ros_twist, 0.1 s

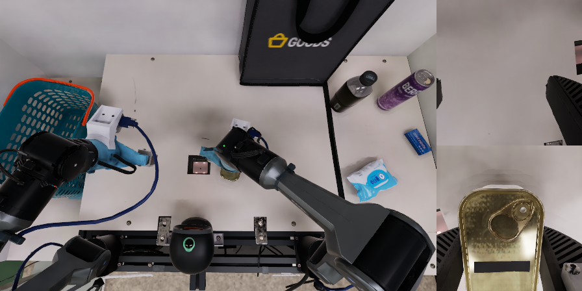R 234 -67 197, 8 -3 -100, -25 -97 1, 57. L 244 205 281, 27 -4 -96, -17 -98 0, 96. Camera 107 -24 835, 28 0 -96, 1 -100 0

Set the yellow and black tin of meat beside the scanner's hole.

right_twist: {linear: {x: 0.000, y: -0.007, z: -0.017}, angular: {x: -0.02, y: 0.01, z: 0.00}}
right_gripper: {position: 0.016}
left_twist: {linear: {x: 0.000, y: 0.000, z: 0.000}, angular: {x: 0.00, y: 0.00, z: 0.00}}
left_gripper: {position: 0.097}
